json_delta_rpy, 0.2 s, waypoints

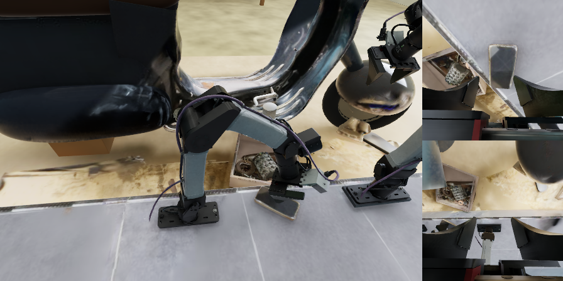R 275 -382 238, 45 0 -89, -1 -100 0, 87. L 29 10 -21, -22 -34 -91, -81 58 -2, 86. Camera -323 303 593, 71 -9 -70, -12 -99 0

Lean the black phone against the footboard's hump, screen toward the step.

{"right": {"position": {"x": -0.1, "y": 0.0, "z": 0.1}}, "left": {"position": {"x": -6.0, "y": 13.3, "z": -13.4}, "rotation": {"roll": 2.5, "pitch": 2.0, "yaw": -0.5}, "grip": 1.00}}
